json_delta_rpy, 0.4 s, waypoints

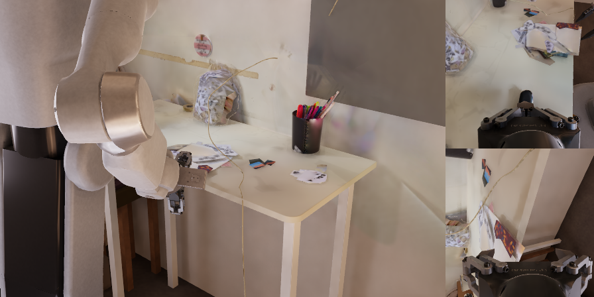R 218 -214 -10, 82 20 -54, -53 -8 -84, 102. L 451 116 95, -2 -64 -77, -100 4 0, 0. Camera -837 -779 596, 84 38 -39, 41 -91 0

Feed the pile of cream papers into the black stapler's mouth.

{"right": {"position": {"x": 3.1, "y": -2.4, "z": 7.7}, "rotation": {"roll": 4.6, "pitch": -22.3, "yaw": 13.0}}, "left": {"position": {"x": 0.1, "y": -0.2, "z": -0.1}}}
